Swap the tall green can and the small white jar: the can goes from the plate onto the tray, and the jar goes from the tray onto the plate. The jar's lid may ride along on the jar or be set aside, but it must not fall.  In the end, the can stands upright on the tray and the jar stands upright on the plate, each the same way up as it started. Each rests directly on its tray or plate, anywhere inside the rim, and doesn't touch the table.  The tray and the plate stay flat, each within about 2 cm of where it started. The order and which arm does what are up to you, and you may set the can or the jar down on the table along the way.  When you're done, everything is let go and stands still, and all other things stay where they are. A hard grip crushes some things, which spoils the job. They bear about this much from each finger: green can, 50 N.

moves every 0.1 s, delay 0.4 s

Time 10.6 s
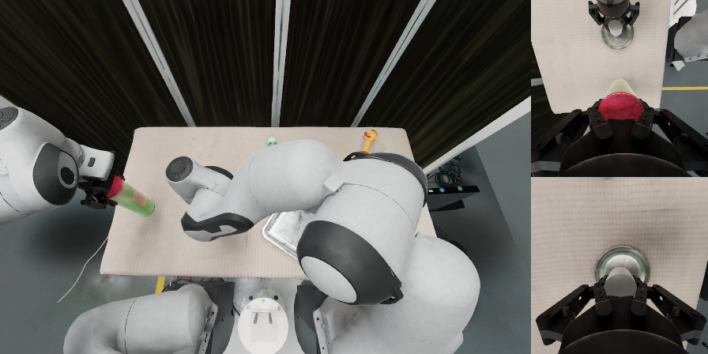C566 R449708311500600500492500400047e533575270 L393660310500600501495501400066e435557205

R496498496
R497498497
R497498497
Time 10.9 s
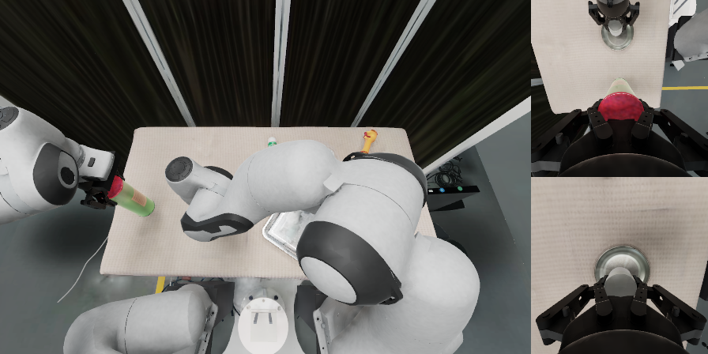C566 R449708311500600500493500400047e533575270 L393660310500600500495500400066e435557205

R497498496
R498498497
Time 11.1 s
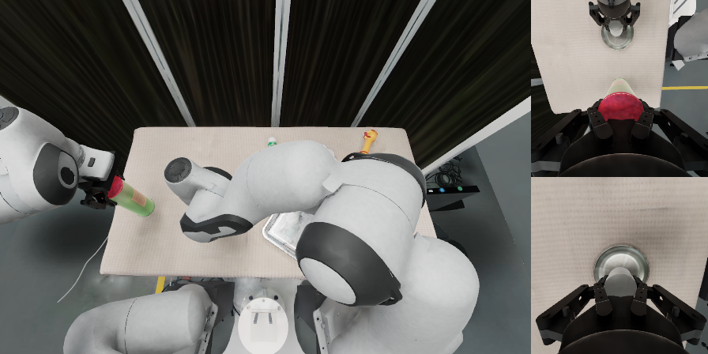C566 R449708311500600500493500400047e533575270 L393660310500600500494500400066e435557205

R499498498
hold
